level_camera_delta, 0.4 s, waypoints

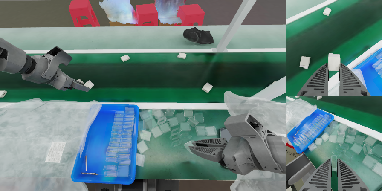R 175 469 72, -50 84 20, 73 28 63, 17. L -296 479 346, 22 92 32, 82 1 -57, 35. Camera 585, -2 85 52, 100 2 0

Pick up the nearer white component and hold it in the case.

R444463546483514546496 L539440448508540503496
